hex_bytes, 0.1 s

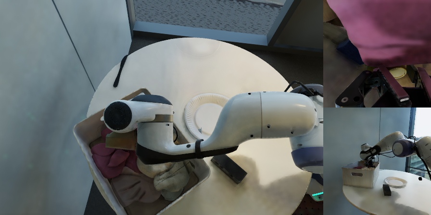R -108 811 381, -1 91 41, -99 -6 10, 45. Camera 865, 0 88 47, 100 0 0

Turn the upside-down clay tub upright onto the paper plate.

8028067FA8008008007DD
